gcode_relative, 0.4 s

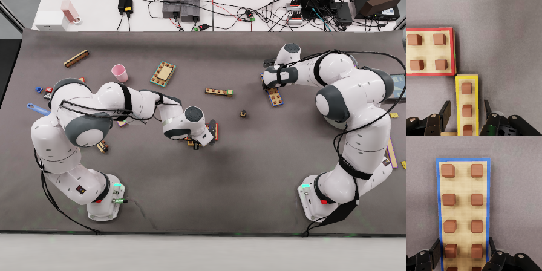R 574 -354 9, 1 0 -100, 25 -97 0, 64. L 243 74 24, 0 0 -100, -100 2 0, 50. Camera -154 26 1214, 34 1 -94, 1 -100 -1

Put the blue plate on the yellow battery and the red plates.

T1 G91 G1 X4.8 Y5.7 Z30.3 A0.9 B-1.3 C0.1 S23.3
T2 G91 G1 X8.4 Y-3.6 Z30.2 A-1.2 B-1.9 C0.0 S49.9
